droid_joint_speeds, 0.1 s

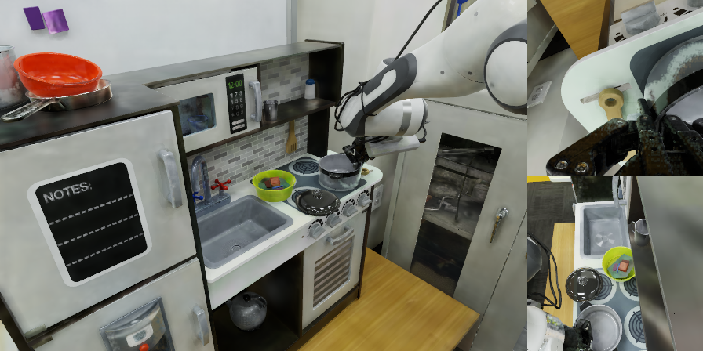R joints -16 52 -12 -80 18 152 -13, 741 -352 110, 34 -15 -93, 40 92 0, 7. Camera 199 424 584, 69 -54 -48, -63 -78 -4

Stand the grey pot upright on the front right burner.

[0.00, -0.01, 0.00, -0.01, 0.00, -0.01, -0.01, 0.59]
